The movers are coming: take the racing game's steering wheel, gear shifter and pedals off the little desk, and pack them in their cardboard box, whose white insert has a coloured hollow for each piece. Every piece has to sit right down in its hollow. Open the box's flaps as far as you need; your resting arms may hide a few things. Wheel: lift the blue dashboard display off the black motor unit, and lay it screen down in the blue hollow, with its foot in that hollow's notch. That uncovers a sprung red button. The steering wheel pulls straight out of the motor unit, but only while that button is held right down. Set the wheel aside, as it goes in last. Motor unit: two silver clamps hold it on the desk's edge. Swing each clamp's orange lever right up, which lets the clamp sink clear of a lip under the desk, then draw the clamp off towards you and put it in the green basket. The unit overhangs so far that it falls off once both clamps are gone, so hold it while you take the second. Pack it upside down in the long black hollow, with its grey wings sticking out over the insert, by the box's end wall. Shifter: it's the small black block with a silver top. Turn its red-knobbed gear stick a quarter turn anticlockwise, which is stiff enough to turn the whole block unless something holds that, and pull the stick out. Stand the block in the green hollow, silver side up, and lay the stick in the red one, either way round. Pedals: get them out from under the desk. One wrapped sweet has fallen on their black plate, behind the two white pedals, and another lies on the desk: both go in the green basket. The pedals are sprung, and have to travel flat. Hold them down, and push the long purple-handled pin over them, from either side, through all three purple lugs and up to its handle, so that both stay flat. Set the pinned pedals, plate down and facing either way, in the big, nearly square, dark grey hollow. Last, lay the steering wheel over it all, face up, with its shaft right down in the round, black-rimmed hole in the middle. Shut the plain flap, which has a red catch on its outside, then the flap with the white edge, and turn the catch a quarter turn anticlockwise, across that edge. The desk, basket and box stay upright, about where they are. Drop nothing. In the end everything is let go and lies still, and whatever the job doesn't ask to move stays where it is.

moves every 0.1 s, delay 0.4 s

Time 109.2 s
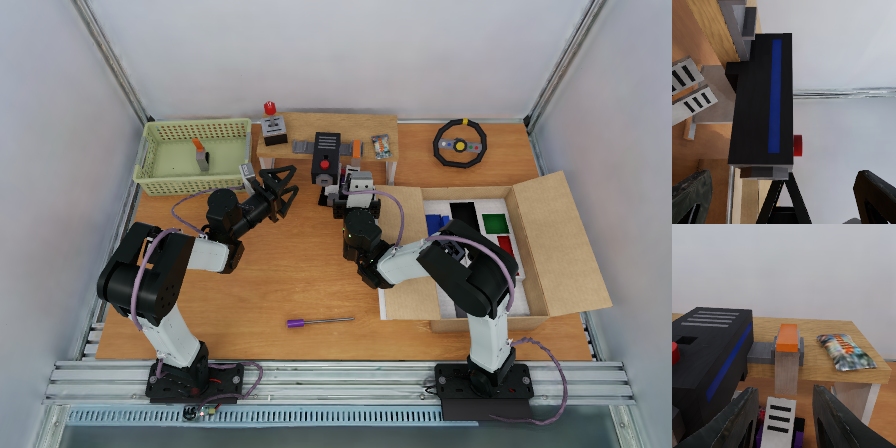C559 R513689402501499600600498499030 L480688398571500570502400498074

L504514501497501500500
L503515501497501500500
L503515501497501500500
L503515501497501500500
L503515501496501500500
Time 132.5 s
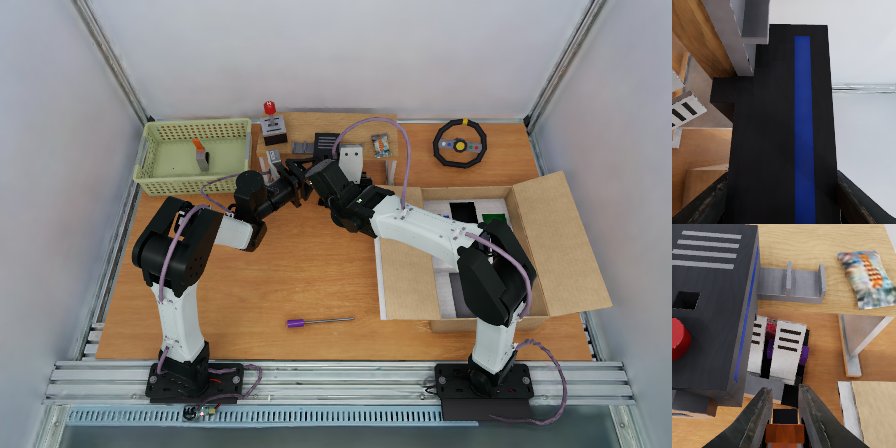C559 R508692398506557582600494497016 L493692410576500565500400501046

R499493492507506505490
R500494494507505505490 L499501502
R497494496507504505490
R496491500507503506490
R495489503508503506490 L499501502
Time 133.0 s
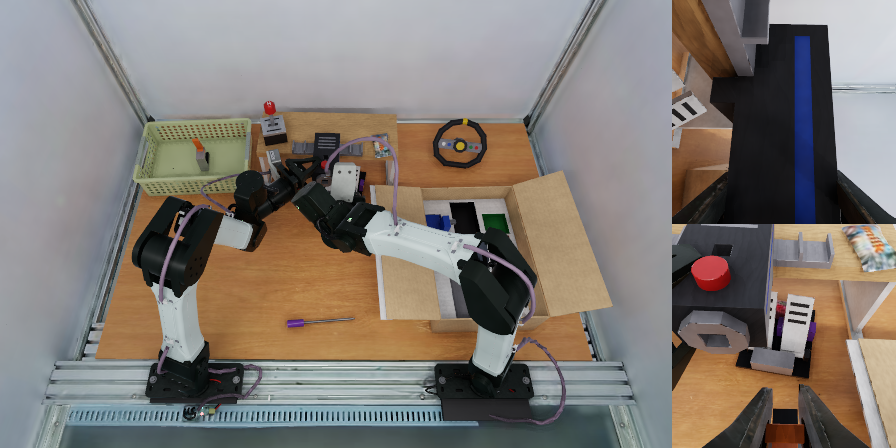C559 R506693390508556583600495494016 L493692410576500565500400501046

R494490505508503507490 L499501502
R493490505508502507490
R492491505508502507490
R493491505508502506490
R492488506508502506490
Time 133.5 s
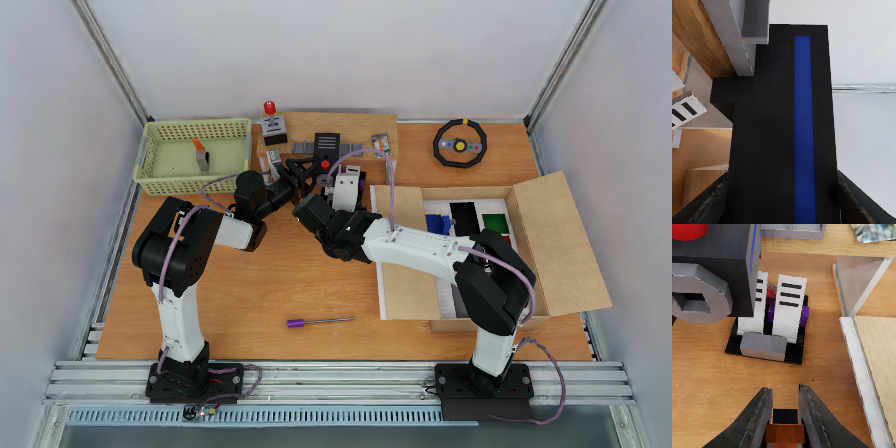C559 R507698387509557582600494493016 L493692410576500565500400501046

R492486506507502506490
R492485506507502505490
R493486505507502505490
R492486505507502505490
R492486505507502505490
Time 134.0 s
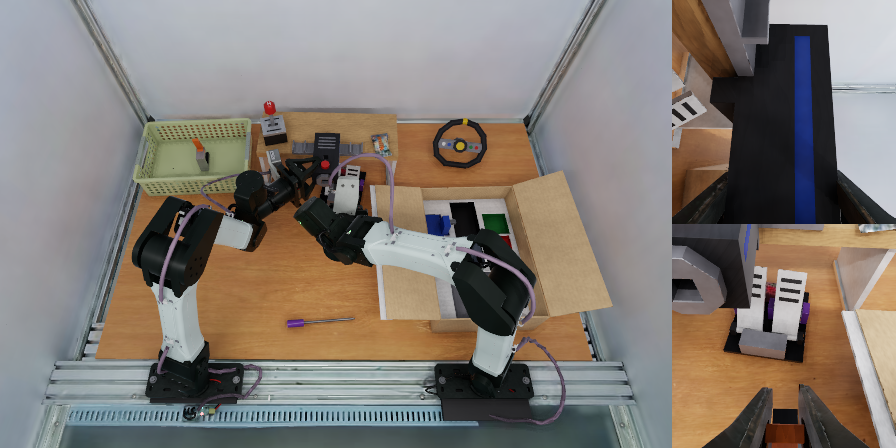C559 R508699387509556582600495493016 L493692410576500565500400501046

R493486505507502505490
R493486505507502505490
R493486505507502505490
R493486505507502505490
R493486505507502505490
R493487505506502504490
R495490504504502504490
R496493503503501502490
R497494502
R497495502
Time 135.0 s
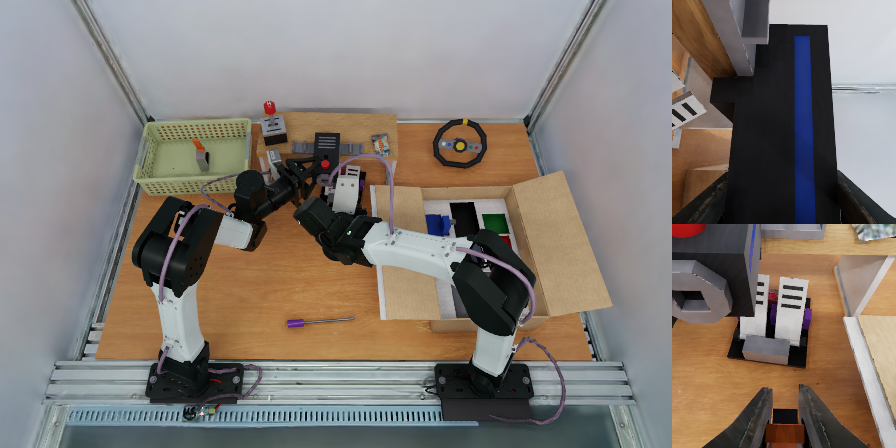C559 R507698388508553584600498492016 L493692410576500565500400501046

R497496502
R497496502
R497496501
R497497501
R497497501
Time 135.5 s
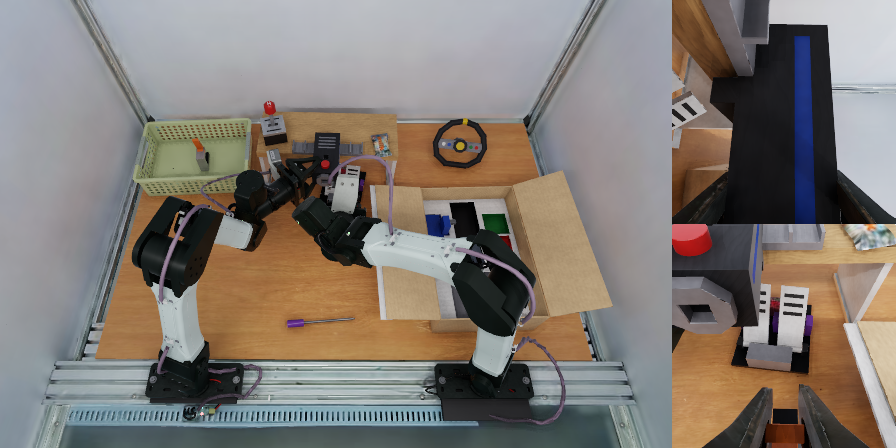C559 R506697388509552585600499491016 L493692410576500565500400501046

R497497501
R497497501
R497497501
R497497501
R497497502
R498497502
R498497502
R498497502 L500491500
R498497502 L500481499
R498497502 L493474488
R498497502 L486468476
R498497502 L487472475
R498497502 L486468467505502499490
R498497502 L484464465508503498490
L485463466509503498490
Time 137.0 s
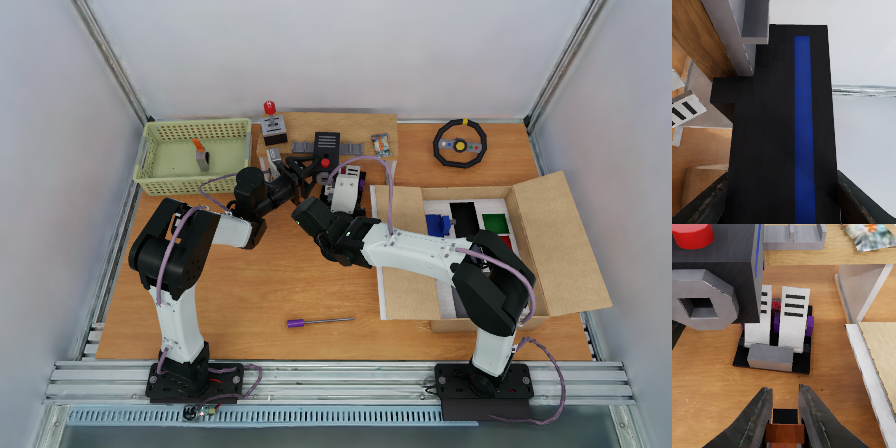C559 R506697388509552585600499491016 L492690409575505566501400506046

L483459462511504498490
R501502500 L486441463518505496490
R501503500 L491430471523505494490
R501502500 L497426482526506493490
R501503500 L503432490527506493490
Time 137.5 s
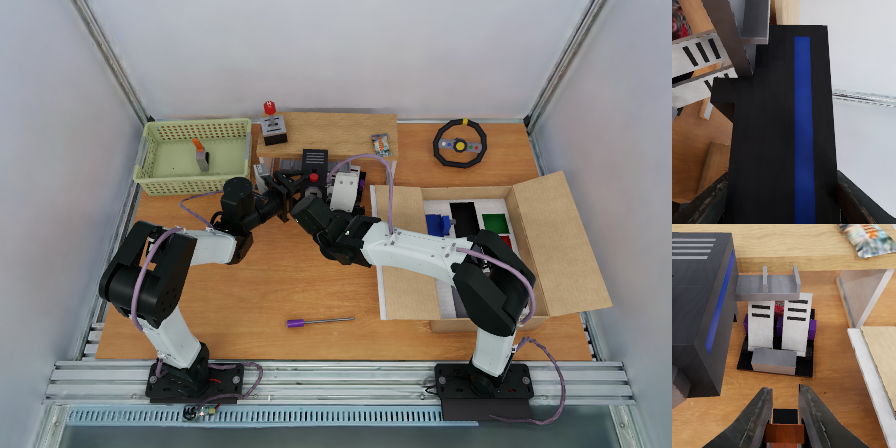C559 R505695389508551586600500491016 L485695398572519567506402521046

R501503500 L500440486528507498490
R501502500 L495438481531507502490
R501502500 L494436480536508508490
R501502500 L496434483540508512490
R501503500 L499437487543509515490
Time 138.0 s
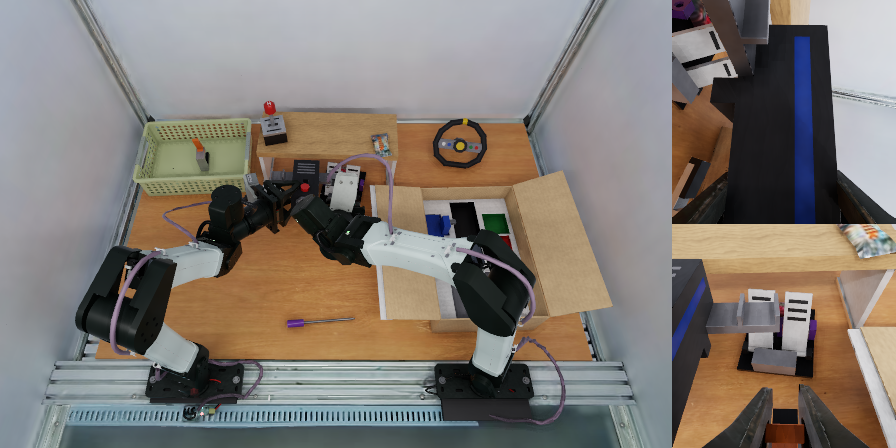C559 R505695389508551586600500491016 L481692392572520567506403522046

R501502500 L499444488542509517490
R501502500 L499447489542509518490
R501502500 L498445490543509518490
R501502500 L499443490544510518490
R501502500 L499443491544509518490
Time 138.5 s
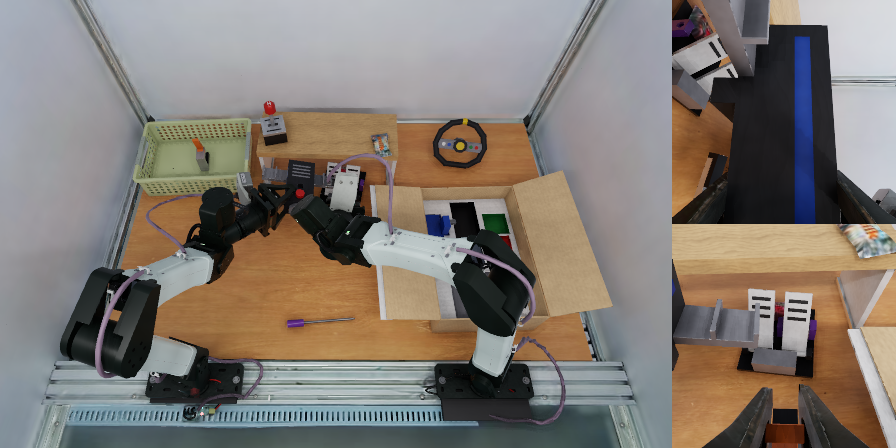C559 R505695389508551586600500491016 L478689387571523567525403506046

R501502500 L499443492544509518490
R501502500 L499444492544509518490
R501502500 L498444494544509518490
R501502500 L497444495544508518490
R501502500 L497445495544507518490
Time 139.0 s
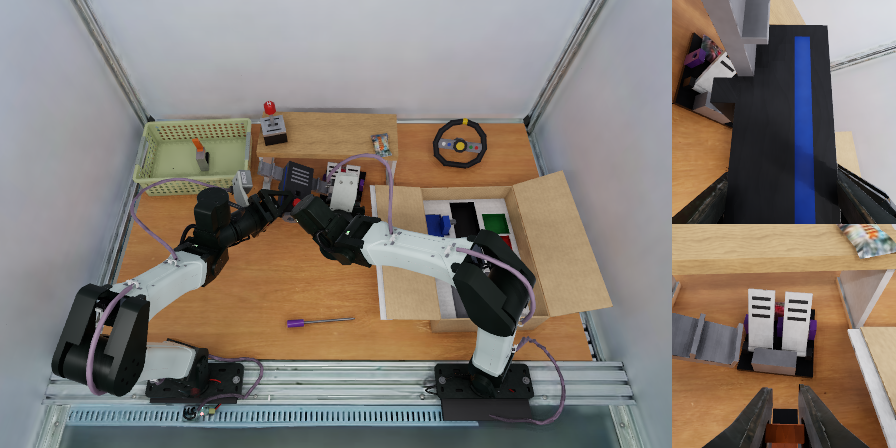C559 R505695389508551586600500491016 L476689384569528566550415484046

R500502500 L497445496544507518490
L497445496545507518490
L497447496544507518490
L497448496543507519490
L497447496543507519490
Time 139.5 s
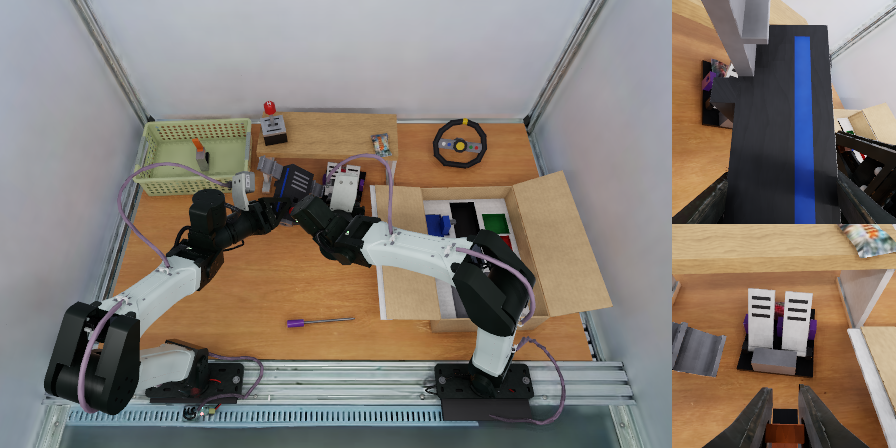C559 R505696389508551586600500491016 L473688382567531567567436462046

L497446496543507519490
L498446496543507518490
L498447497543508518490
L499448497543508518490
L499448497543508518490
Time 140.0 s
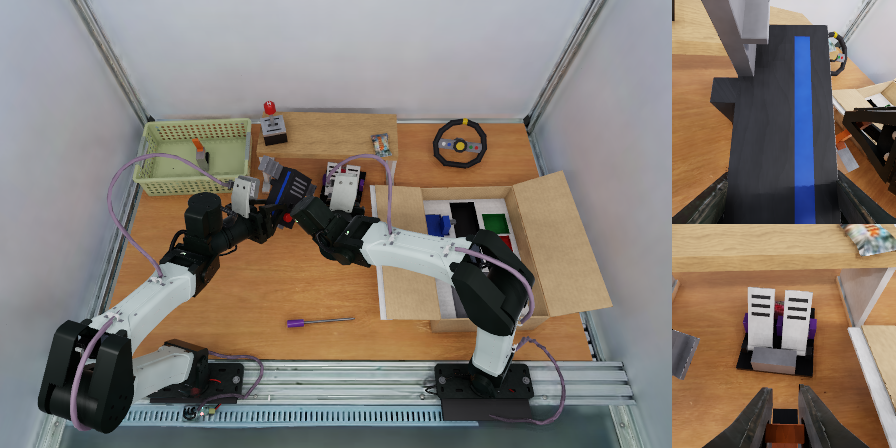C559 R505696389508551586600500491016 L471687379563533570577467446046

L498447497543507518490
L499446497543507518490
L499445498543507518490
R501511500 L499445498543507518490
R501522500 L499446497543507518490
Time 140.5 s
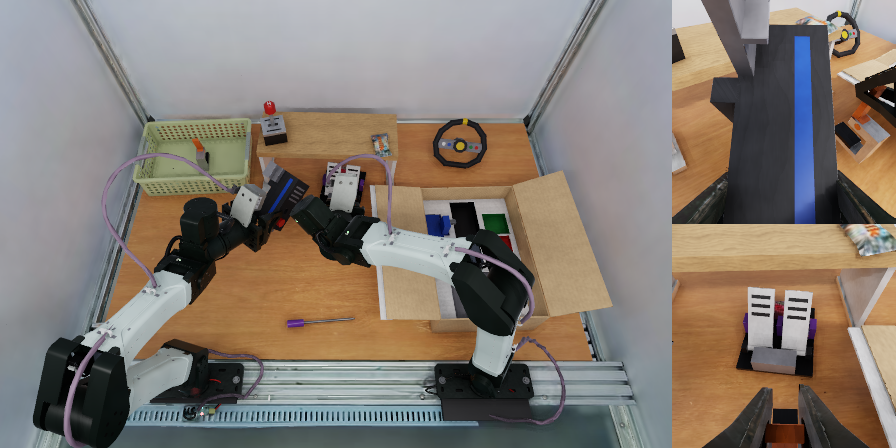C559 R505696389508551586600500491016 L468687377560534573577501436046

R501531499 L500446497542507517490
R502537498 L500446497540507515490
R503534498 L501445499537506512490
R502526499 L502446499536506510490
R501520500 L503446499535506508490
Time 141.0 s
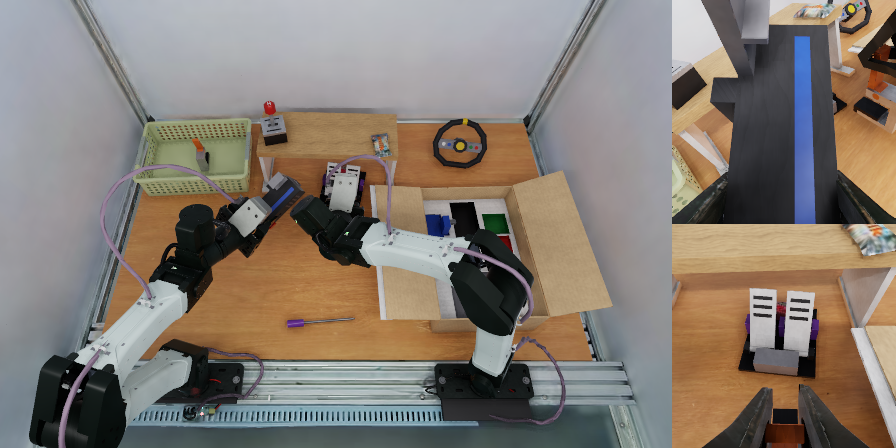C559 R505698389508551586600501491016 L465687375555533576568536436046

R501517500 L503447499533506506490
R502518499 L504445500533506505490
R503516498 L505443500531505502490
R504516498 L504443500532505503490
R504516498 L503443499533505504490
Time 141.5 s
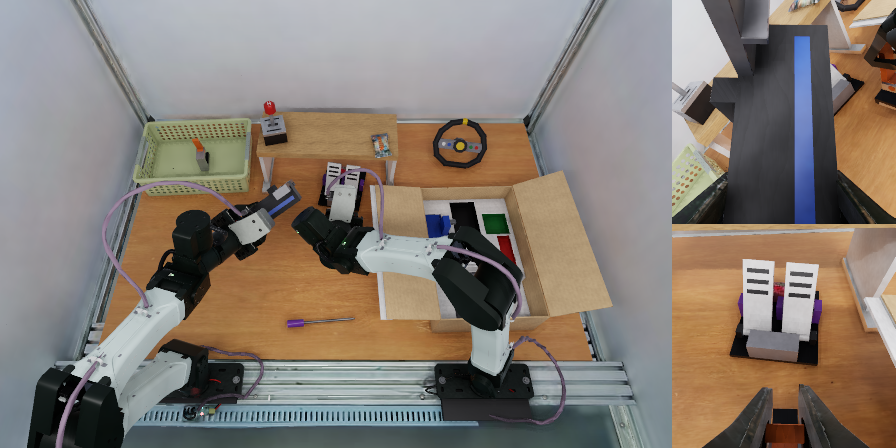C559 R505707389508551586600500491016 L463687374553533578555557439046

R504517497 L502443499535506506490
R505516497 L504443499533506504490
R505513497 L505443500530505501490
R505510497 L506442501528505497490
R504509498 L506443502527504495490
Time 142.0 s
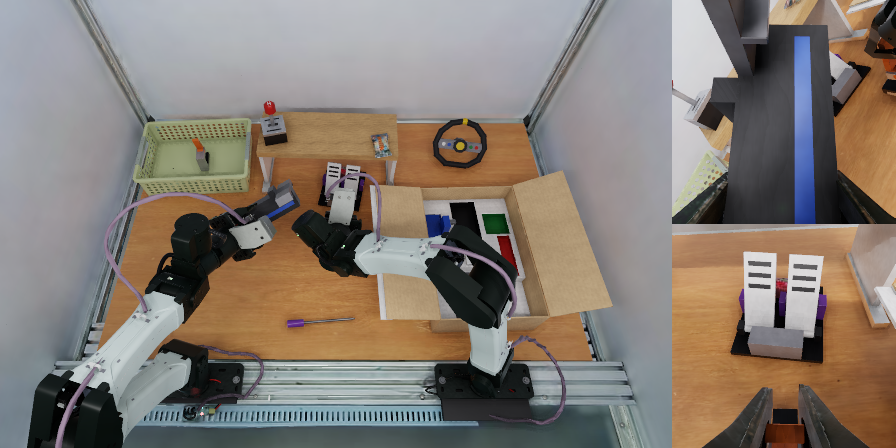C559 R504710389508551586600501491016 L462687373552531580546568443046

R505509497 L506443502526504494490
R505509497 L507443501525504494490
R505509497 L507441502526504493490
R505509497 L507441502526504493490
R505509497 L506441502526504493490
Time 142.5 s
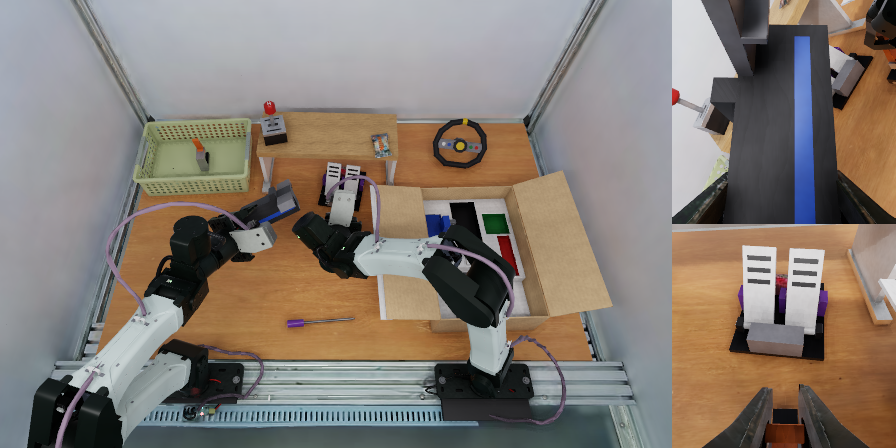C559 R504711389507550586600501491016 L462688373551531580541573445046

R505509497 L507441502526504493490
R505509497 L507441502526505493490
R505508497 L507441502526505493490
R503506498 L507441502526505493490
R501503499 L508441502526505493490
R501503499 L508441502525505493490
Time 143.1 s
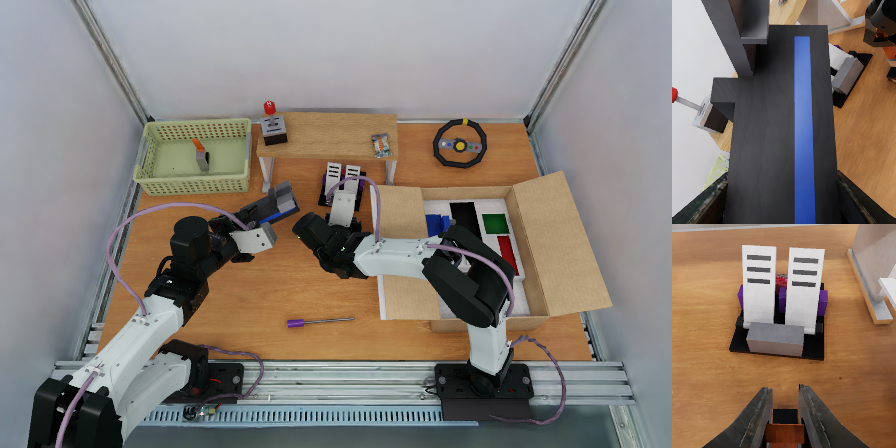C559 R505712389508551586600501491016 L462688373551532580540573445046

R501503499 L508440502526505493490
R501503499 L508441502525505493490
R501503499 L508441502525505493490
R501503499 L508441502525505493490
R501503499 L508441502525505493490
R501502499 L508440502525505493490
R501502499 L508442502525505493490
R501502499 L507445503523504493490
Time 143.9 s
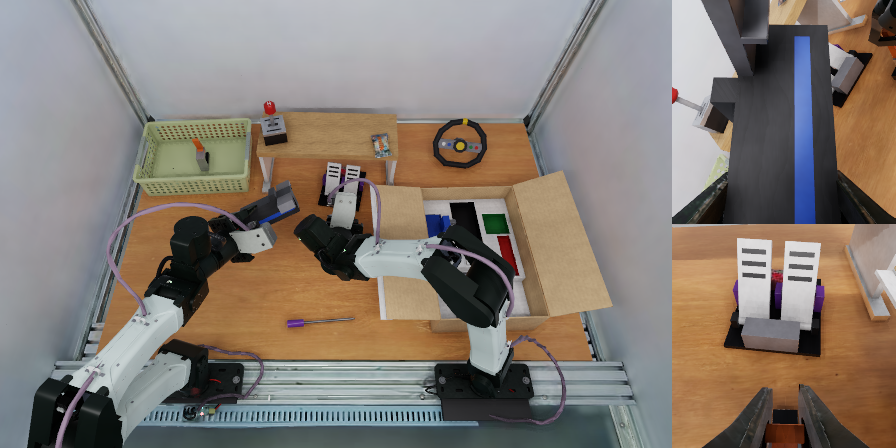C559 R505713389508550586600500490016 L462688373551532580540574445046

R501502499 L506451504521503493490
R501502499 L505453504520503494490
R501502499 L505453504520503494490
R501502499 L505454504520503494490
R500502499 L505454505520502494490
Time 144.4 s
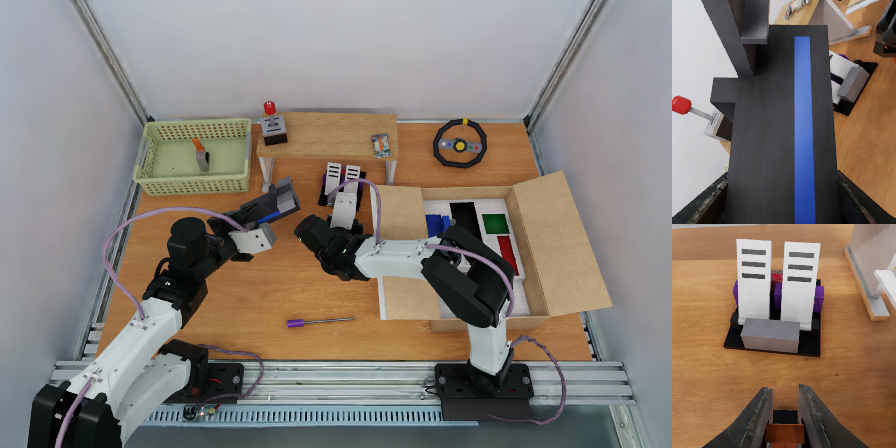C559 R505713389508550586600501490016 L463685372553528580540576448046

R500502499 L504454505520502494490
R500502499 L504454505520502494490
R500502499 L504454505520502494490
R500502499 L504454505520502494490
R500502499 L504454505520502494490
R501502499 L504454505520502494490
R500502499 L504455504520502494490
R500502499 L504455504520502494490
R500502499 L504455504519502494490
R500502499 L504455504519502494490
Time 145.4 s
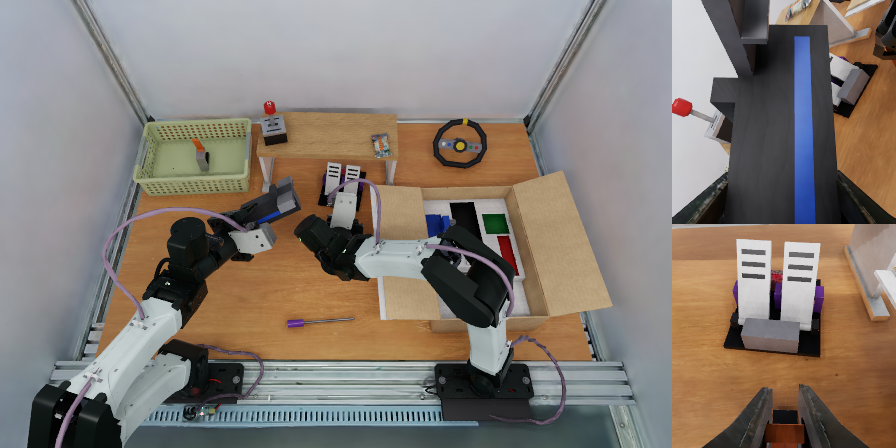C559 R505713389508550586600501490016 L463684372553527580540576448046

R500502499 L504456504519502494490
R500502499 L504456504519502494490
R501502499 L504456504519502494490
R500500500500500500490 L500500500500500500490
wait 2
L501489503505500499490
L502482506509500498490
R500501500 L502479506510500497490
R501502499499500500490 L502479506510500497490
R501502499 L502479506510500497490
R501502499 L502479506510500497490
R500503499 L502479506510500497490
